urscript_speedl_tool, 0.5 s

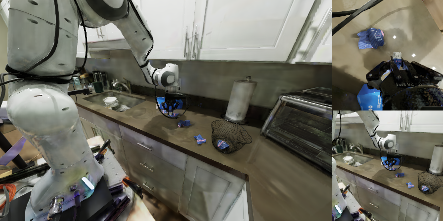R 33 376 710, -1 100 -1, -98 -1 -19, 26. Camera 448, 0 45 89, 100 -1 0

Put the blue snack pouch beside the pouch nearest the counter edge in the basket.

speedl(in_tool([0.181, -0.172, -0.088, 0.00, 0.00, 0.47]), a=5)
rq_move(255)
